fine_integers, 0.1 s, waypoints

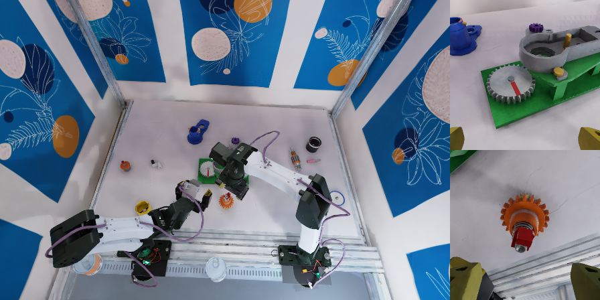R 200 -9 145, -6 11 -99, -51 -86 -6, 63. L 220 119 107, 87 -34 -35, -36 -93 0, 81. Camera -165 18 991, 55 0 -84, 4 -100 3
20029,-875,14541,-29412,8111,1297,6317,22029,11903,10680,23746,-4481,16560,8078

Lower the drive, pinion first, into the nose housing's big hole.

19539,-536,14825,-30283,5536,-738,6327,26535,15067,11341,24168,-3635,16946,8146
